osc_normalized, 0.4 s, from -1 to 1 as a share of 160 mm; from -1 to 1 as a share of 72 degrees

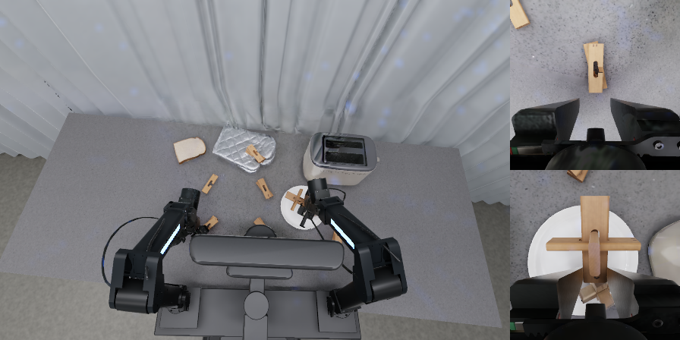R 345 -172 105, 32 9 -94, 88 -41 25, 27. L 243 233 98, 1 0 -100, -74 -67 0, 41. Camera 73 25 1054, 39 0 -92, 3 -100 1

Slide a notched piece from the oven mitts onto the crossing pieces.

[0.016, 0.000, -0.001, -0.022, -0.023, -0.039, 0.63, 0.004, 0.000, -0.103, 0.000, 0.000, 0.000, 0.01]
